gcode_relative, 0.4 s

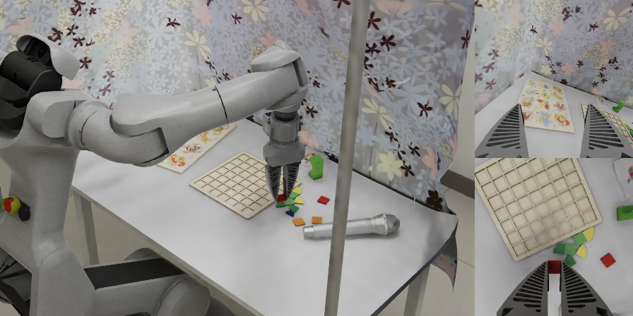R 525 -162 56, -1 0 -100, 90 -44 -1, 22. L 360 267 171, 93 2 -36, 14 -94 31, 119. Camera -683 -1147 1235, 60 57 -57, 69 -73 0

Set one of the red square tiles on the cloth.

T1 G91 G1 X-47.3 Y-5.9 Z-1.0 A-0.3 B-0.1 C3.7 S14.7
